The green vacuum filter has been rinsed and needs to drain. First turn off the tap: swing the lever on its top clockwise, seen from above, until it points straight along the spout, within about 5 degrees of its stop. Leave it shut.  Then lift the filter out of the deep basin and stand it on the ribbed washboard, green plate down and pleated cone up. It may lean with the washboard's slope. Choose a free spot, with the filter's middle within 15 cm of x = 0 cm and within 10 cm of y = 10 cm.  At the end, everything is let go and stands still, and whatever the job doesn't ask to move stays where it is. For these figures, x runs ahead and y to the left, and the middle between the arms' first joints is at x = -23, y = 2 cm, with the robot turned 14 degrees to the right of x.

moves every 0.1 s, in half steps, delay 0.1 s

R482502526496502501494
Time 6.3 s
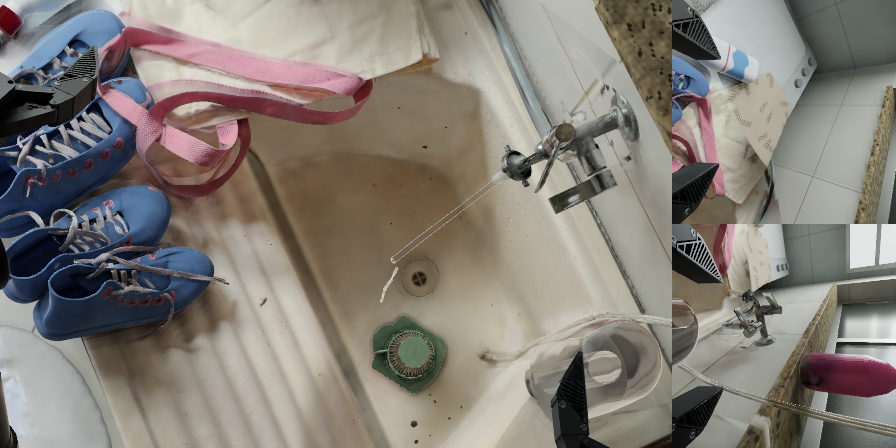C579 R566723271502528596600499498103e559670133 L436724344535559572590499457104e426716227

R466504549494504501494
R455492565498502502488e541562533
R473492542500500502488e560538525
R467494543498498500491
R463504552494502499495
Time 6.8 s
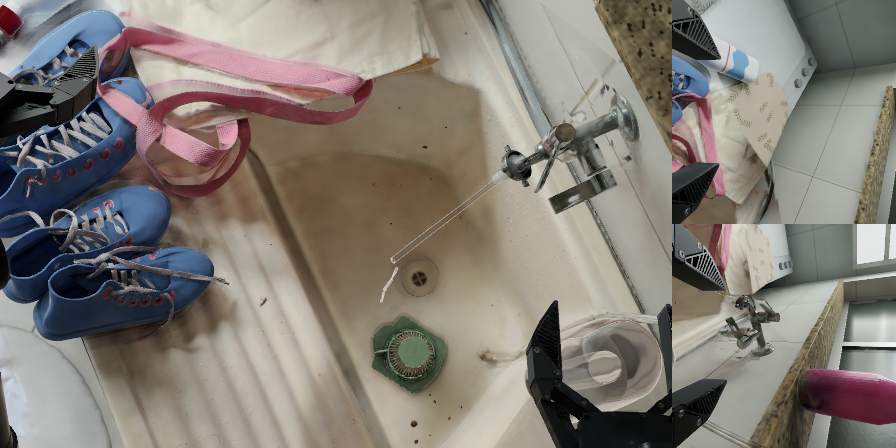C579 R559726281505535594600499495089e564680139 L436724344535559572590499457104e426716227

R454494568498502502500e522580561
R472490544e535550544
R468492545500498500500
R463508552494502499500
R455500565498504500500
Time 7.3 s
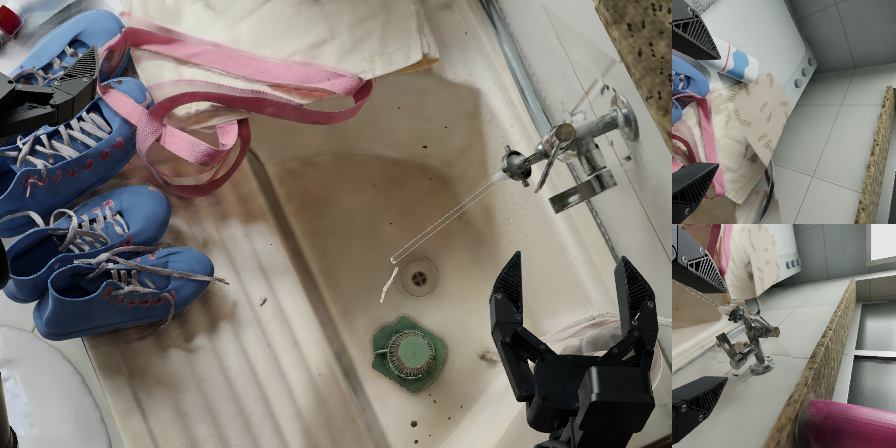C579 R551728293507540592600499493088e567694150 L436724344535559572590499457104e426716227

R472494544e512544555
R471500542500500502500e517542560
R467508551496500499500
R463506554
R472498544500502502500e499532559
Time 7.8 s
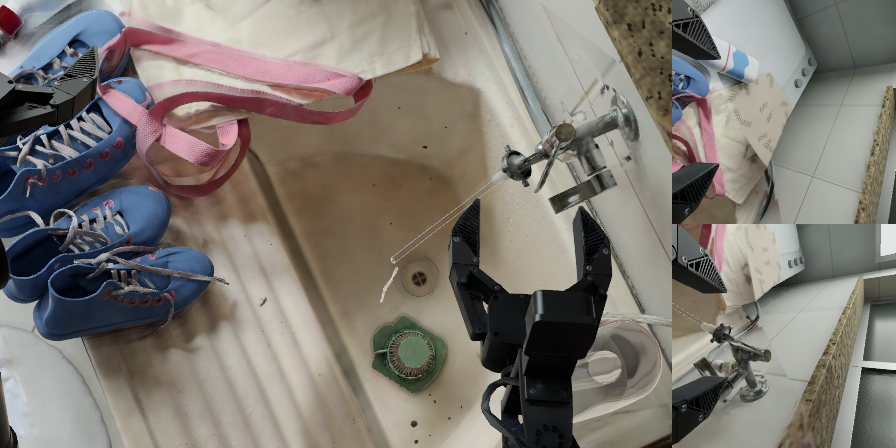C579 R543729305508542591600500491088e565706165 L436724344535559572590499457104e426716227

R475500531e511524551
R475496527
R475498521
R486500513
R490500510e519506525
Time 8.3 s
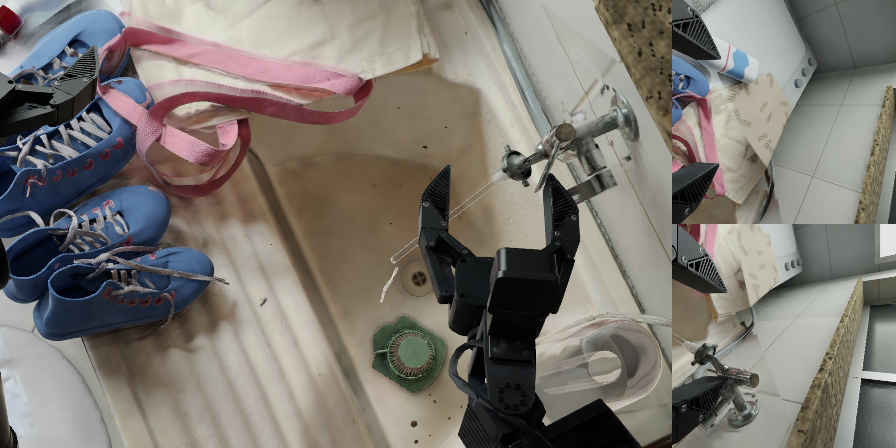C579 R538729310509542590600500490088e564711175 L436724344535559572590499457104e426716227

R486498511e524508528
R484498513
R484496511
R484498511
R485498509e515504524
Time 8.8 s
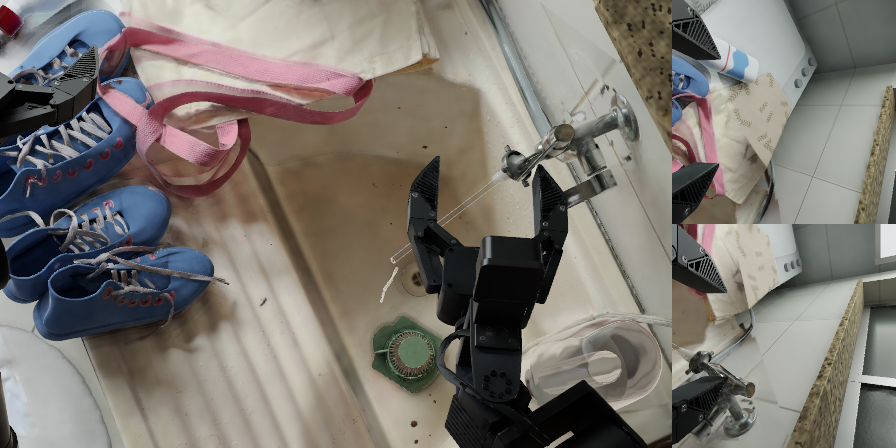C579 R535729313509542590599500490088e566712179 L436724344535559572590499457104e426716227

R491498506500498500494e518502519
R497498505500498500494
R498498502500500500488
R498498500500500500488
R498498500500500500488
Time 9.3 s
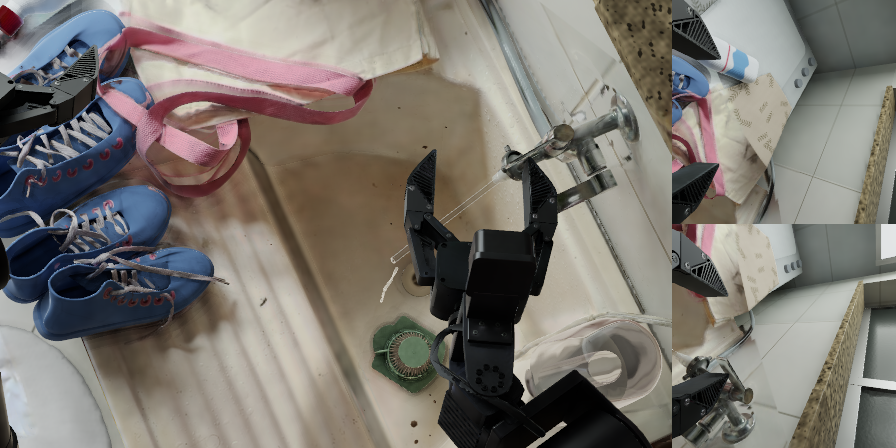C579 R534730313509542590600500490078e568713181 L436724344535559572590499457104e426716227

R498498500500500500488
R498498500500500500488
R498498500500500500488
R500498500500500500488
R498498502500498502488
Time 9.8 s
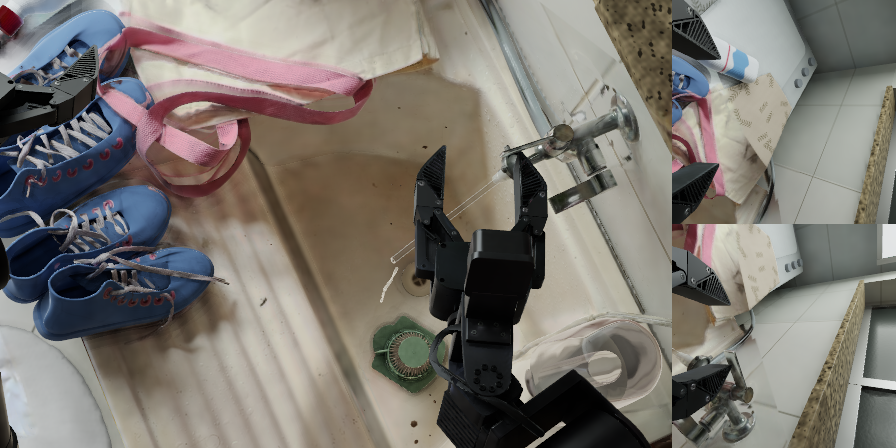C579 R534730313510543590599499490064e568713181 L436724344535559572590499457104e426716227

R496498503500498502490
R494498501500498502493
R492498500501496504495
R492498500
R494498499
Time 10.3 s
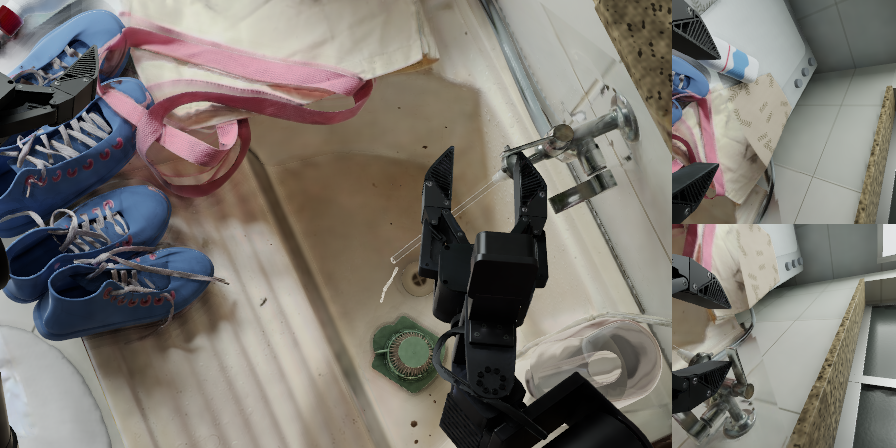C579 R535729313510543590599499490058e568713181 L436724344535559572590499457104e426716227

R492498501500498502506
R492498501
R492498501
R492498501
R492498501
R492498501
R492498501
R492498501
R492498501
R492498501
R492498501
R492498501
R492498501
R495514474490498502522
R496530448478498504522
R507530448480500502518
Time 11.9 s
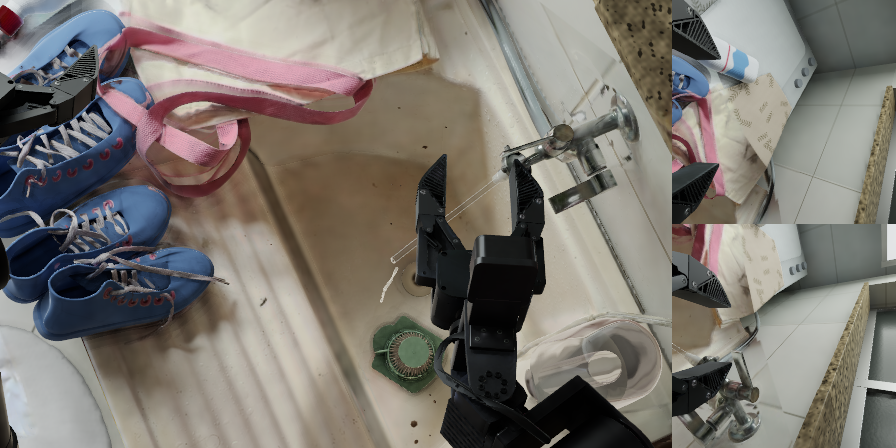C579 R534732308507549587600500492072e568712179 L436724344535559572590499457104e426716227

R504536455480504504507e499494484
R497552454476506504500e494496489
R496558454478504502500
R490562459478506502500
R486570460476508504500
